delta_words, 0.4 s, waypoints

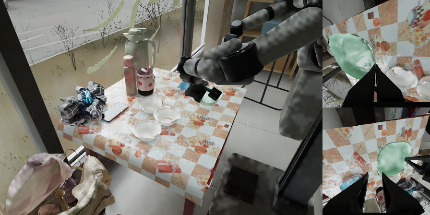R 281 484 928, -21 94 -26, -61 -34 -72, 34. L 173 534 800, 23 93 28, -58 36 -73, 1. Camera 673, 0 58 81, 100 0 0

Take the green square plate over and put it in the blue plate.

R left 19 down 42 near 12 ccw 1 tipright 1 open 1 L left 2 up 3 away 4 tipaway 1 close 1
